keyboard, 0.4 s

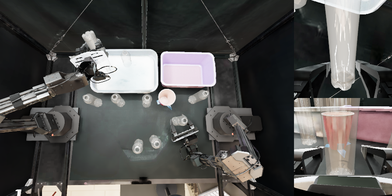R 191 801 30, -38 5 92, 92 -1 38, 66. L -226 576 352, -4 47 88, -96 23 -16, 50. Camera 857, 3 98 18, 100 -3 0

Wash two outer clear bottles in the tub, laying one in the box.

R> d1 f5 s4 L> x25
